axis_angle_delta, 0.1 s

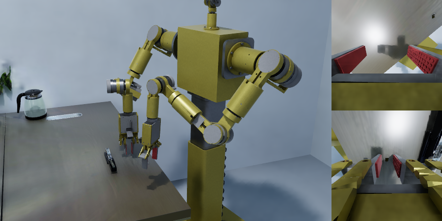R 331 -202 32, -3 -8 -100, 95 -32 0, 26. L 380 80 99, 4 -6 -100, -85 -53 0, 83. Base. Camera 1124 1330 872, -52 -78 -34, -83 55 0

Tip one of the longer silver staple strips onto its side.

right position: 0.0 -0.1 -0.2; rotation: -0.68 -0.25 -0.69 0.1; gripper: 2.5
left position: 0.0 0.0 0.0; rotation: 0.98 0.20 -0.02 0.1
base: 0.0 0.0 0.0
